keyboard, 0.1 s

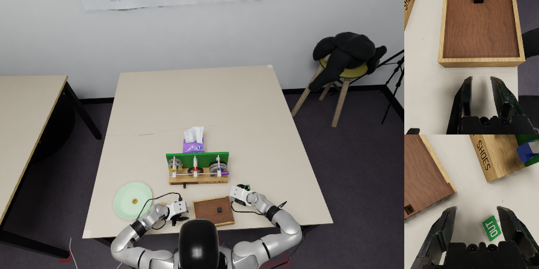R 155 1087 413, -40 75 52, 34 -41 85, 54. L -82 1103 309, 69 71 11, 15 1 -99, 25. Camera 1150, -1 82 57, 100 1 0

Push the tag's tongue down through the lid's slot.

R> d6 f2 w4 e7 j3 L> x1
